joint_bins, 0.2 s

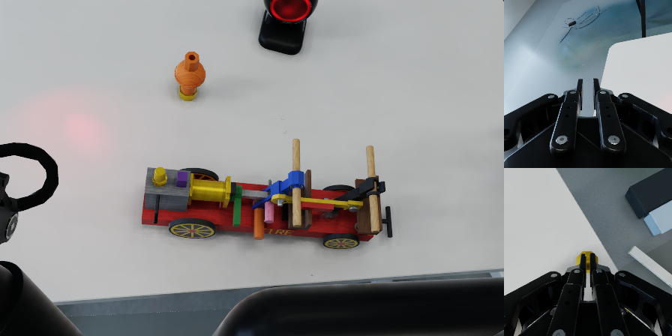R joints 55 -48 9 50 123 -30 23, 459 -533 94, 42 -24 -87, -49 -87 0, 6. L joints -137 41 98 -128 -127 -36 -43, 373 471 296, 75 48 -46, 27 -85 -45, 15. Camera 3 197 883, 41 -18 -89, -9 -98 16

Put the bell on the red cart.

133 115 130 166 135 124 144 0 112 107 132 116 113 137 159 45
